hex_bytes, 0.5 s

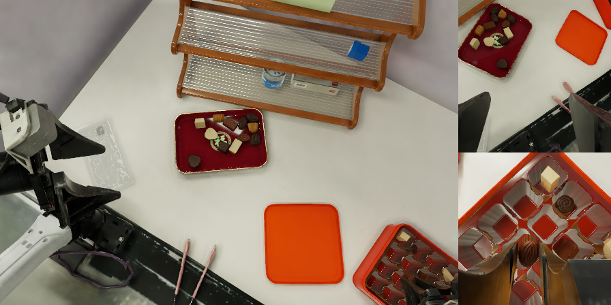R 398 689 -97, -7 58 81, 100 0 9, 22. L -193 442 96, 84 44 33, 46 -24 -86, 86. Camera 761, 0 96 27, 100 0 0

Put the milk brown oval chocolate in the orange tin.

7FD7FB7FD7E97FE7FC9AE800800800800800800000
